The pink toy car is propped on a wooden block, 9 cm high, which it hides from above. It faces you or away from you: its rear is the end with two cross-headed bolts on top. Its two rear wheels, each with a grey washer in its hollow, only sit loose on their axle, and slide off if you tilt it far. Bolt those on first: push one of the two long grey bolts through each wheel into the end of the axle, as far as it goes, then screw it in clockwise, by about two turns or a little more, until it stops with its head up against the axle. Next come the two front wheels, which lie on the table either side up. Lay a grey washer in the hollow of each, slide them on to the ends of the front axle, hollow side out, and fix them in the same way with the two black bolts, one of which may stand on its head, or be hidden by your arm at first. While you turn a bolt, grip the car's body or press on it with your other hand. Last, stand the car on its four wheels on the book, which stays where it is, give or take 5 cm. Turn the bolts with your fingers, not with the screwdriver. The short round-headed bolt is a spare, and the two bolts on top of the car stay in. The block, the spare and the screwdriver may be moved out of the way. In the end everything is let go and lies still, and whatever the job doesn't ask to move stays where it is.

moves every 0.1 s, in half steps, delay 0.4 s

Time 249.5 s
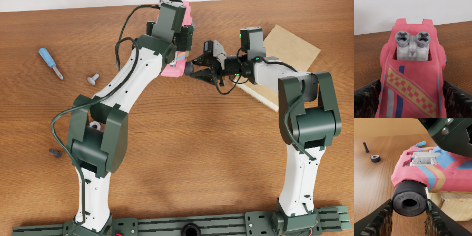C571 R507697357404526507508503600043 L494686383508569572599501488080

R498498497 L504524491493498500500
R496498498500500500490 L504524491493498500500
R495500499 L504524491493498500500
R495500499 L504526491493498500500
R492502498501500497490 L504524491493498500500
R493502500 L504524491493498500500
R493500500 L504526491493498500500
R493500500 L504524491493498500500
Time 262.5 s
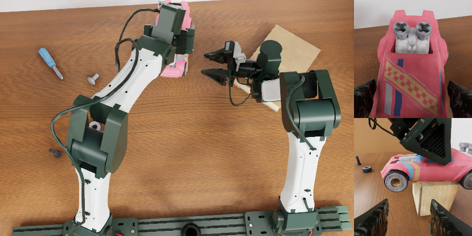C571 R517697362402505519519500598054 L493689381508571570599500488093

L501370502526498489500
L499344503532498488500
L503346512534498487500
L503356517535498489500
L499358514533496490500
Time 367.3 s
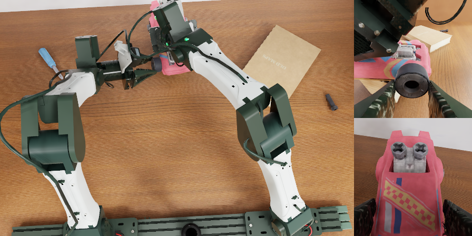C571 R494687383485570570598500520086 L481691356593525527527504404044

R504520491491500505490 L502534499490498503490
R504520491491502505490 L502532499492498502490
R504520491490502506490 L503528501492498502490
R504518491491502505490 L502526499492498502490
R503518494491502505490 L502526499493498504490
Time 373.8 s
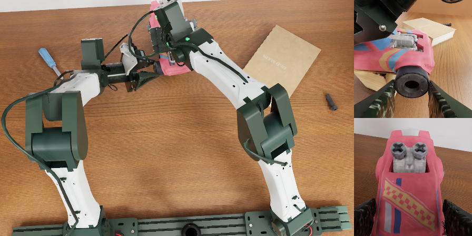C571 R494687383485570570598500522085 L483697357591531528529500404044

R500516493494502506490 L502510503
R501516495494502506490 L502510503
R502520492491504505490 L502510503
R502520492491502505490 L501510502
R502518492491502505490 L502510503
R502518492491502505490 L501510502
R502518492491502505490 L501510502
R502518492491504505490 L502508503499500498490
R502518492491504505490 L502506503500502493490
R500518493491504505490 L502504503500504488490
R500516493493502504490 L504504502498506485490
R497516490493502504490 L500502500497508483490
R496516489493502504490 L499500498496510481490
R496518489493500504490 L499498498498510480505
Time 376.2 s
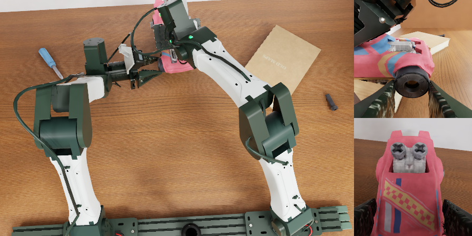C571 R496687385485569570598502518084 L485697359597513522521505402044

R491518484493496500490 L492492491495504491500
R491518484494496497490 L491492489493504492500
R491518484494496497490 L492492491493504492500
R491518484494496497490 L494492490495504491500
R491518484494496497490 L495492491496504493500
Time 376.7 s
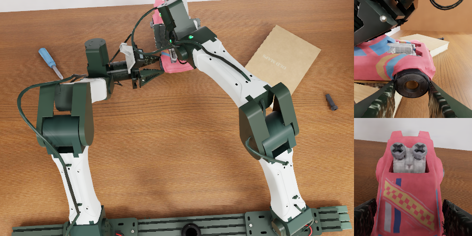C571 R496687385485569570598503518084 L486697360597510521521502402044

R491518484494494497490 L497492490493504492500
R491518484492496498490 L498492492494504494500
R491518484492496498490 L499492491494504494500
R491518484495496499490 L500492493497504495500
R488518484495496499490 L500492493497504495500
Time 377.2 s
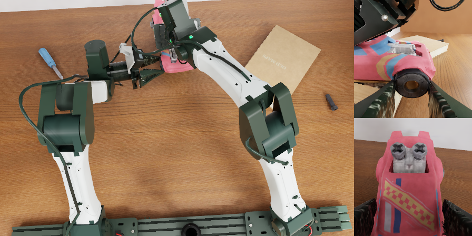C571 R496687385485569570598503518084 L486697360597508521521501402044

R488518484493494500490 L499492491497504495500
R488518484493494500490 L498492492498504497500
R487518482493494500490 L498492492
R488518484493494500490 L498492492
R487518482493494500490 L498492492
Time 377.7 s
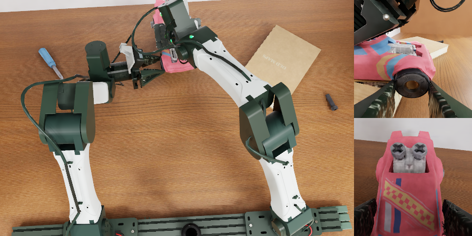C571 R497687385485569570598503517084 L487697360597507521521500402044

R488518484493494500490 L498492492
R488518484493496500490 L498492492
R487518482493494500490 L499492494
R488518484493496500490 L499494494
R488518484493496500490 L499494494
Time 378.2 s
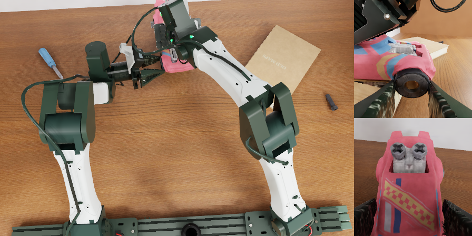C571 R497687385485569570598503518084 L487697360597507521521499402044

R488518484493496500490 L499494494
R488518484493496500490 L499494494
R488518484493496500490 L499494494
R488518484493496500490 L499494494
R490518483495496499490 L498494497
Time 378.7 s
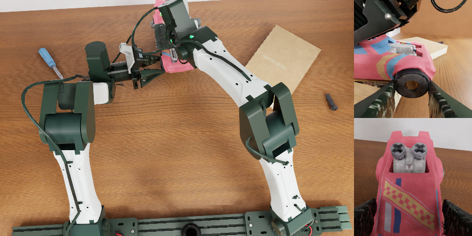C571 R497687385485570570598503518084 L487697360597507521521499402044

R491518484495498499490 L498494497
R491520484493498500490 L498494497
R491518484493498500490 L498494497
R491518484495498499490 L498494497
R491518484495498499490 L498494497
R491518484493498500490 L499494498
R491518484493498500490 L499494498
R491518484495498499490 L499494498
R491518484495498499490 L499494498
R491518484493498500490 L500500493500502500514
R491520484493498500490 L501506490500502500510
R491518484495498499490 L500508493500500500505
R491518484495498499490 L500518500
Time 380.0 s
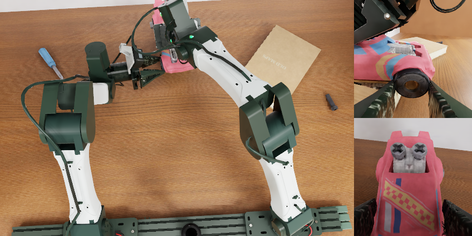C571 R496687385485570570598503519084 L487697359598507521521498402044

R491518484493498500490 L500520500
R491518484493498500490 L501520502496496500500
R491518484495498499490 L495520499496496500500
R491518484495498499490 L487522498493496500500
R491518484493498500490 L476522495491498501500
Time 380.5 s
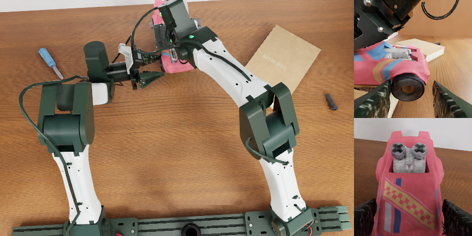C571 R496687385485570570598503519084 L487695358598506519519500402055

R491518484493498500490 L468520493491498501500
R492518486493498500490 L463518496497496499500
R492518486493498500490 L463516503
R492518486495498499490 L460516514501488502500
R492518486493498500490 L459518521500484504500
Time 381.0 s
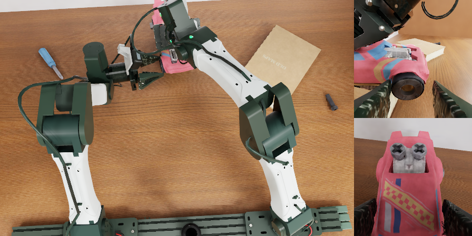C571 R496687385484570570598503519083 L486695358598506519520499402055

R492518486493498500490 L459520526500482504500
R493518488 L464518525500482504500
R493518488 L475516524500486504500
R493518488 L478516522499486505500
R492518486 L478512522500486504500
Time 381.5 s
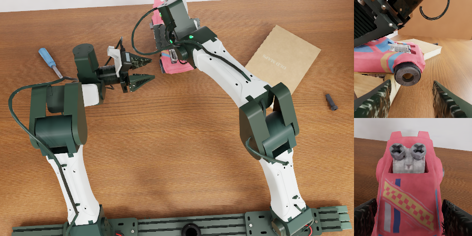C571 R496687385484570570598503519083 L478695356598504520520498402054

R492518486 L475506524503486505500
R493518488 L473504525503484505500
R492518486 L473504525503484505500
R493518488495498499490 L479506524503486505500
R493518488 L485510522500488504500
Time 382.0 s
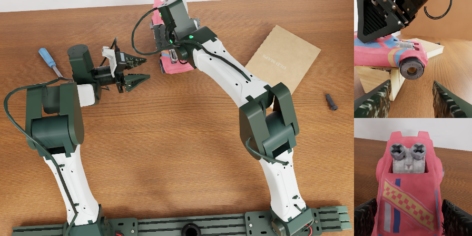C571 R496687385484570570598503519083 L476696357598504522522498402054

R492518486495498499490 L489510520500488504500
R492518486495498499490 L489510520500488504500
R492518486493498500490 L490512522500488504500
R493518488495498499490 L489512520499488505500
R493518488 L489512520499488505500
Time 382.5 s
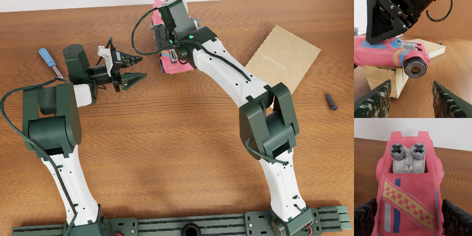C571 R496687385484570570598503519083 L473695357597504523524499403054

R492518486493498500490 L492510518500490504500
R492518486495498499490 L495504515504494502500
R493518488 L499502510
R493518488495498499490 L499506505
R492518486493498500490 L499506503
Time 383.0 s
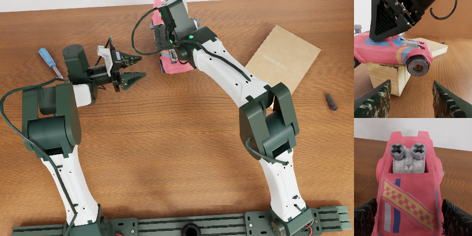C571 R496687385484570570598503519083 L472696359596505527527498404054

R492518486495498499490 L501506502
R493518488 L500506500
R493518488493498500490 L500508500
R492518486495498499490 L500508500
R492518486 L502506499
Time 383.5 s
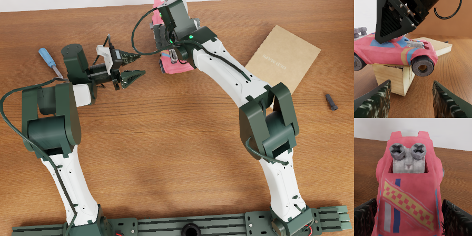C571 R496687385484570570598503519083 L472695360596506529529501404054

R493518488495498499490 L501504497
R493518488493498500490
R492518486493498500490
R492518486495498499490 L512504497499504498491
R492518486 L525506495499510498491
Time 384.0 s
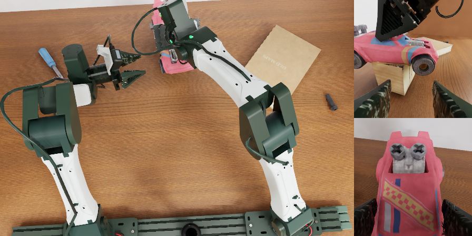C571 R496687385484570570598503519083 L472696360596506529529500404054

R493518488493498500490 L534508492497512495484
R493518488495498499490 L536506491500514496488
R492518486 L539508487493514495494
R492518486495498499490 L530506487491512496500
R492518486493498500490 L525500490496510498488
R492518486493498500490 L526498492498510497488
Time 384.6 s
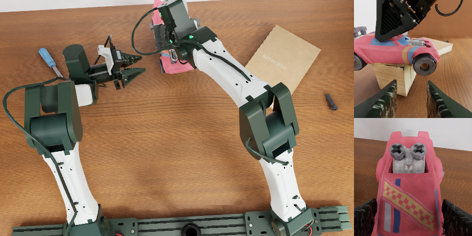C571 R496687385484570570598503519083 L473696361596504527527503404037

R493518488 L529500490499510498494
R493518488 L532506488494512497500
R492518486495498499490 L526504489496510498500
R492518486495498499490 L518502492452506489500
R493518488495498499490 L514500492407504482500
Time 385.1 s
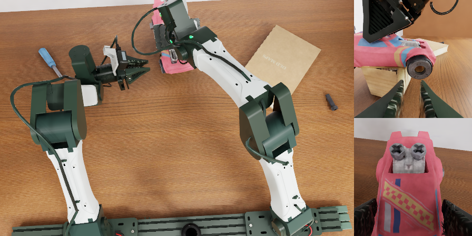C571 R496687385484570570598503519083 L477697360597503523523501403023

R493518488495498499490 L512500493370502476500
R492518486493498500490 L513496495359502473500
R492518486495498499490 L511492496354502471500
R493518488495498499490 L511494496346502469500
R492518486495498499490 L513498495341500469500
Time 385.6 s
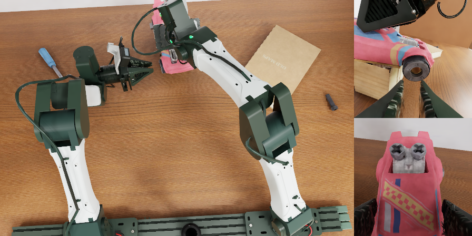C571 R496687385484570570598503519083 L479699359598502520520475405023

R492518486493498500490 L513500495339500468500
R492518486493498500490 L513500495383502477500
R493518488495498499490 L513500495428502486500
R492518486 L512502493462504494500
R492518486495498499490 L512502493482504497500
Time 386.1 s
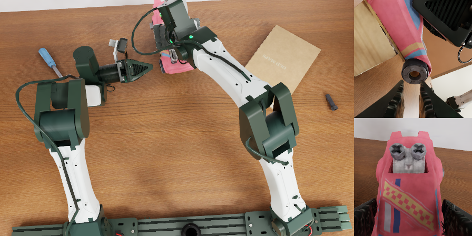C571 R496687385484570570598503519083 L479698359598501520509408461023

R493518488493498500490 L511494496
R493518488493498500490 L511494496
R492518486 L511500496
R492518486 L507500496
R493518488495498499490
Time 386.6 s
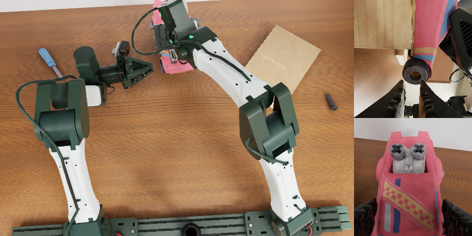C571 R496687385484570570598503519083 L479698359598501520501400501023

R492518486495498499490
R492518486493498500490
R492518486493498500490
R492518486495498499490
R492518486 L504500500
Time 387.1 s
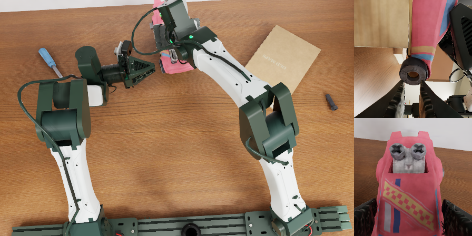C571 R496687385484570570598503519083 L480698359598501518501400502023

R492518486493498500490 L509498499503500501500
R492518486493498500490 L513498502
R493518488495498499490 L515498503505500501500
R493518488 L515498503506498503500
R492518486495498499490 L515496505508498502500
R492518486495498499490 L511494507508496502500
R492518486493498500490 L509492508508496502500
R493518488493498500490 L508494509508496502500
R493518488 L508492509510496501500
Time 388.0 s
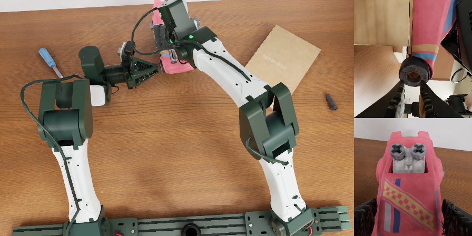C571 R496687385484570570598503519083 L483698358599501516501400502023

R492518486 L508490509513494502500
R492518486495498499490 L508492509508494502500
R492518486495498499490 L508500509501494502500
R492518486493498500490 L507500508
R493518488493498500490 L507502508498496501500
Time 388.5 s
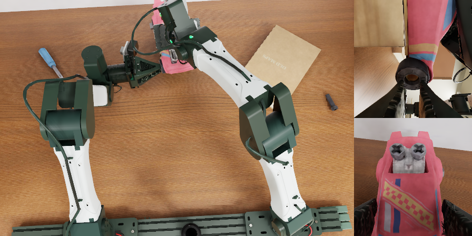C571 R496687385484570570598503519083 L485697358599501515501400498023

R492518486495498499490 L507504508497496502500
R492518486 L506500506500496500500
R493518488495498499490 L506494506507496500500
R492518486493498500490 L507498505
R492518486493498500490 L506504503498496501500
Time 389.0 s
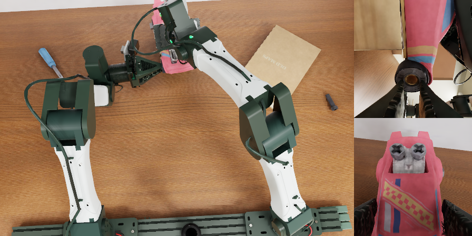C571 R496687385484570570598503519083 L486697358599502516502400498023

R493518488495498499490 L501504502497498502500
R493518488495498499490 L496504500
R492518486495498499490 L488498500503500501500
R492518486493498500490 L481494499
R493518488495498499490 L464494505504494500500
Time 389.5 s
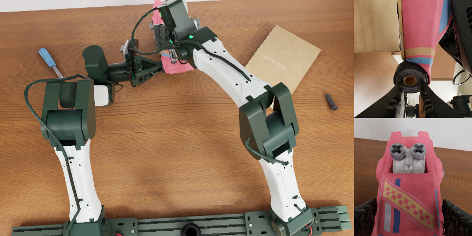C571 R496687385484570570598503519083 L486697359599501517502400498023

R492518486495498499490 L452494509504490500500
R492518486493498500490 L440494512504488500500
R493518488493498500490 L439496510502488499500
R493518488495498499490 L448496507500490500500
R492518486 L461498504500492500500
